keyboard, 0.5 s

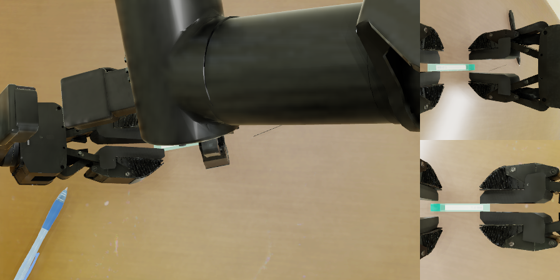R -148 832 230, -9 100 -1, -15 -1 99, 21. L -222 830 218, 80 60 10, 13 0 -99, 10. Camera 846, -17 95 25, 98 18 0

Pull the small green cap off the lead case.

R> s3 x16 L> x4
